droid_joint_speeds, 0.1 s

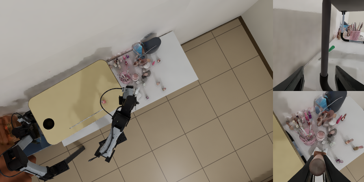R joints -53 88 106 -66 -14 -18, 262 -534 339, 59 -38 -71, -51 -86 5, 15. L joints 2 127 54 79 65 -6, 459 118 123, 47 -88 4, -88 -47 1, 49. Camera 161 -524 1466, 8 -5 -100, -44 -90 1

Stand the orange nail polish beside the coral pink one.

[0.29, -0.06, 0.15, -0.36, 0.04, 0.05, 1.00, 0.00, 0.00, 0.00, 0.00, 0.00, 0.00, 0.49]
